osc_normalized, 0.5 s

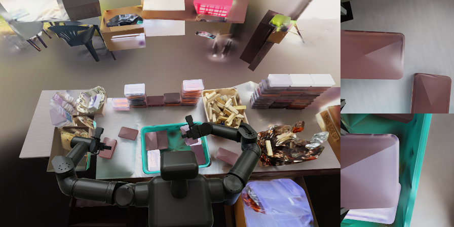R 425 -127 142, 23 12 -97, 28 -96 -5, 90. L 362 529 137, 19 -4 -98, -21 -98 0, 106. Camera -41 34 1436, 46 -2 -89, -5 -100 -1

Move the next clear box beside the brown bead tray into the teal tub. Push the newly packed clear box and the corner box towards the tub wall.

[0.022, 0.236, -0.228, -0.097, 0.054, -0.300, -0.39, 0.000, 0.000, 0.000, 0.000, 0.000, 0.000, -1.00]
